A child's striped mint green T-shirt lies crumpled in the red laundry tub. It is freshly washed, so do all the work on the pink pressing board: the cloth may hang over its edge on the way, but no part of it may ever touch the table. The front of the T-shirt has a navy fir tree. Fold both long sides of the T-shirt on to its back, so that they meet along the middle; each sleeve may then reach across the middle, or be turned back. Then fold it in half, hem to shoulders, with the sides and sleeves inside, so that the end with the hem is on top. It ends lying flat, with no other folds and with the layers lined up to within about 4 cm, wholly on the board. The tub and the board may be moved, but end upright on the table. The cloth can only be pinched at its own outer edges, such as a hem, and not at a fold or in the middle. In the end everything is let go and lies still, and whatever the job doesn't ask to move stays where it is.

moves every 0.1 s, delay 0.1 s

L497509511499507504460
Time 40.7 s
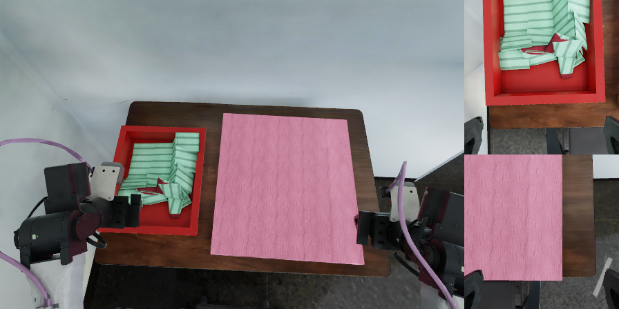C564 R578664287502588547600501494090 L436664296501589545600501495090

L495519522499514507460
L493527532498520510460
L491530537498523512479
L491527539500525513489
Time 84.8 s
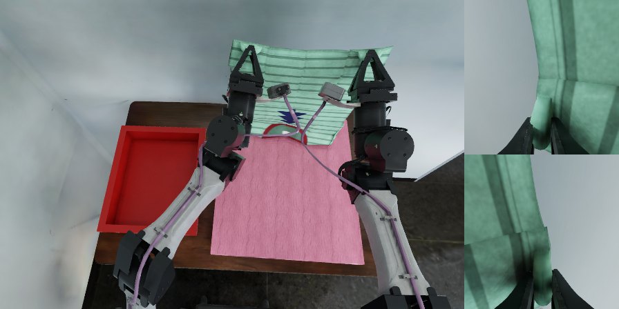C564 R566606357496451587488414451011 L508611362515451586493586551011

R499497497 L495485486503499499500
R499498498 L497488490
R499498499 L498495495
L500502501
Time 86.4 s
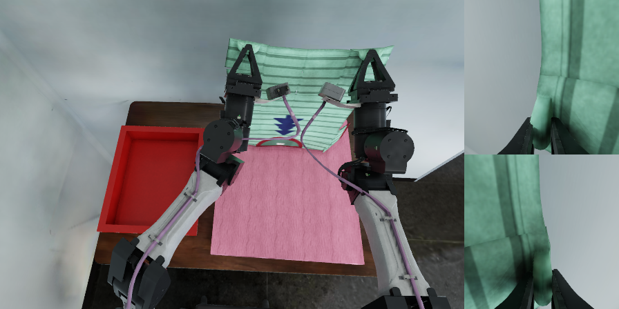C564 R566605356496449586488415449011 L507606358514448584494584553011

L501502502
L501502502
L501502501
L501501501
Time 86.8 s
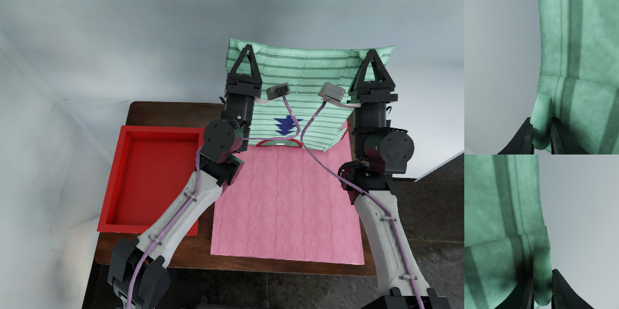C564 R566605356496449586488415449011 L507606358514448584493585553011

hold
hold
hold
hold
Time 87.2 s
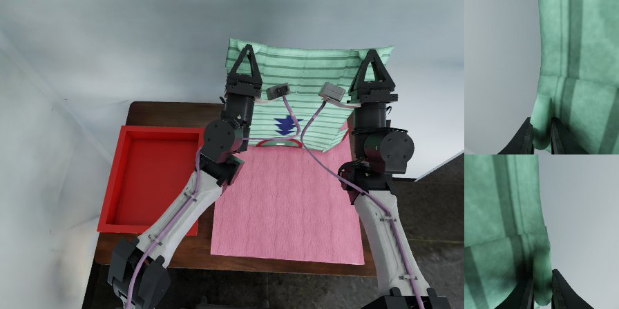C564 R566605356496449586488415449011 L507606358514448584493585553011

hold
hold
hold
hold
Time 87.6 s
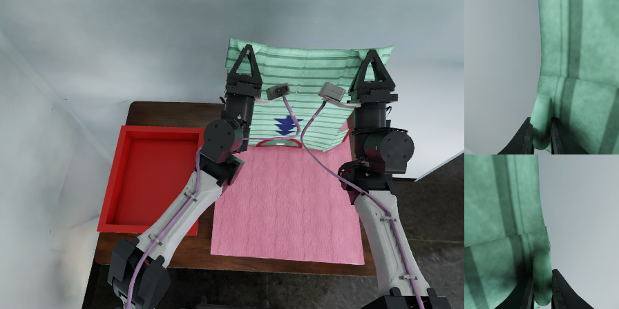C564 R566605356496449586488415449011 L507606358514448584493585553011

hold
hold
hold
hold
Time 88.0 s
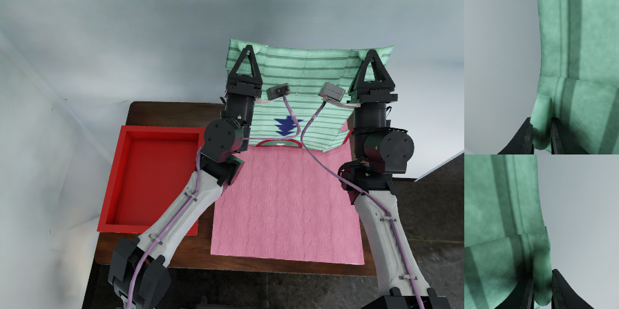C564 R566605356496450586488414450011 L507607359514449585493585553011

hold
hold
hold
hold
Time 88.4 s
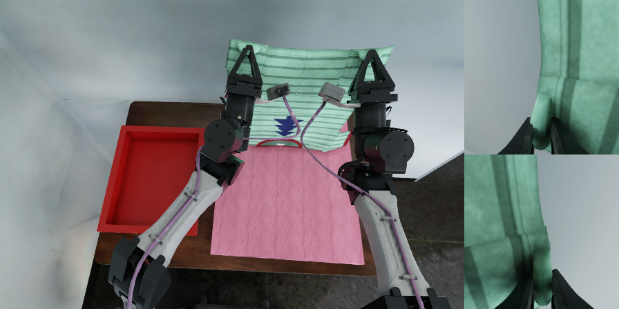C564 R566605356496450586488414450011 L507607359514449585493585553011

hold
hold
hold
hold
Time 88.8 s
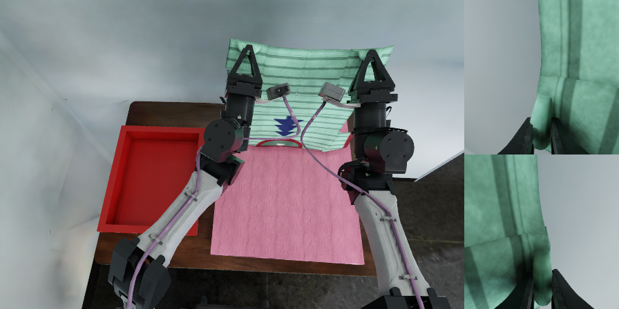C564 R566605356496450586488414450011 L507607358514448584493585553011

hold
hold
hold
hold
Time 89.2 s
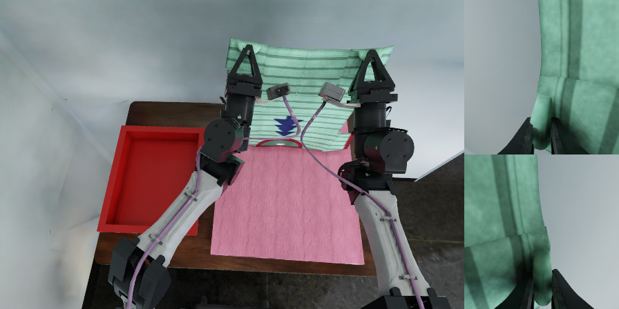C564 R566605356496450586488414450011 L507607358514448584493585553011

hold
hold
hold
hold
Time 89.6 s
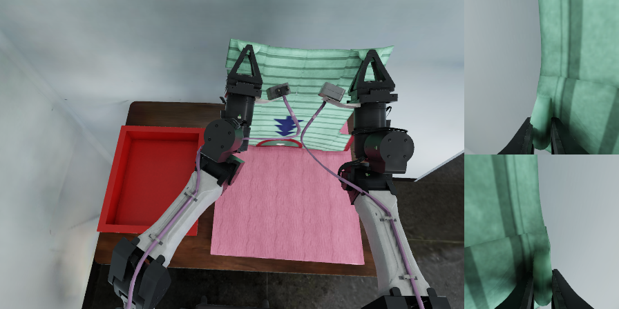C564 R566605356496450586488414450011 L507607358514448584493585553011

hold
hold
hold
hold
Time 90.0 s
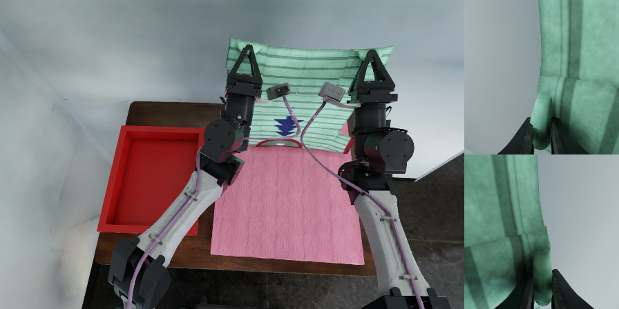C564 R566605356496450586488414450011 L507607358514448584493585553011

hold
hold
hold
hold
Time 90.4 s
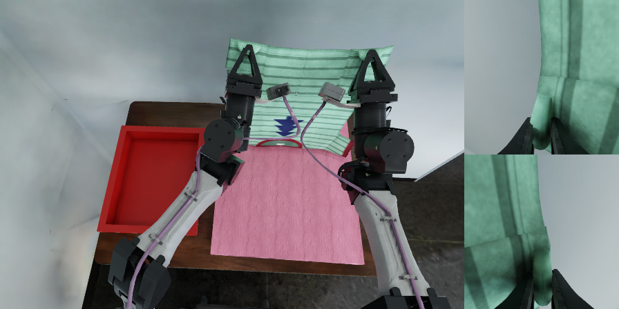C564 R566605356496450586488414450011 L507607358514448584493585553011

hold
hold
hold
hold
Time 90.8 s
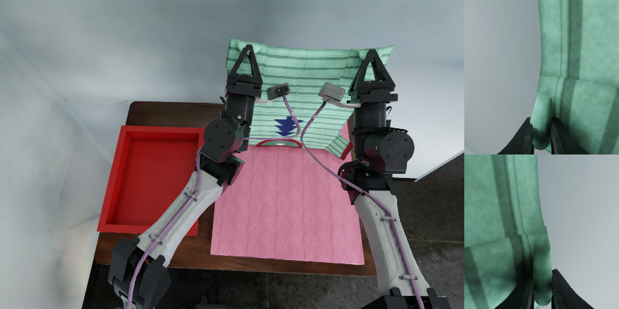C564 R566605356496450586488415449011 L507607358514448584493585553011

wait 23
R500497508 L501496508
R501493517 L501492517
R501494523 L502494523
R501500526 L501501527499501501500
R502507526497500500500 L501508529498502503500
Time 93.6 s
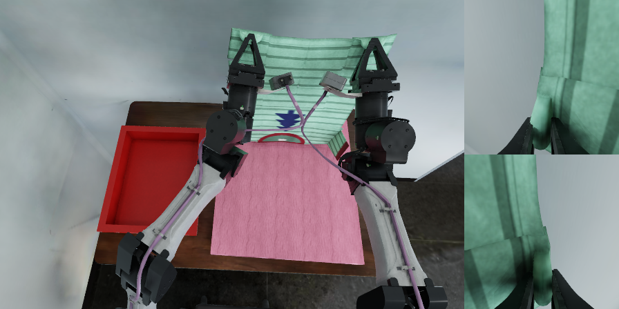C564 R566601361496447585488416447011 L507602363512446583495583555011

R502508526497500500500 L502510529497503504500
R502508526497500500500 L503509527498504504500
R502507525 L504508525498504503500
R502506523 L504507523499504503500
